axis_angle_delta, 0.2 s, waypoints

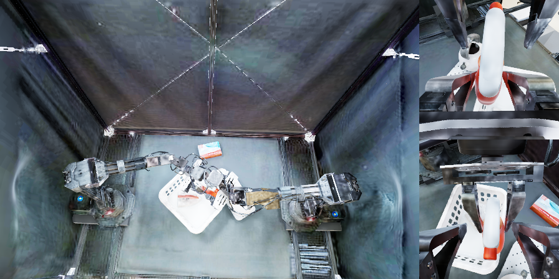R 34 -6 288, 34 62 -71, 87 -49 0, 60. L 49 5 229, -38 -70 -60, -88 47 0, 39. Camera -235 6 1261, 45 -1 -89, 3 -100 2

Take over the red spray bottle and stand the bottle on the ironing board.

right position: -2.2 -1.8 2.4; rotation: 0.02 0.19 -0.98 0.5; gripper: 6.2
left position: 1.6 -1.8 -1.3; rotation: -0.23 -0.23 -0.95 0.6; gripper: 0.0
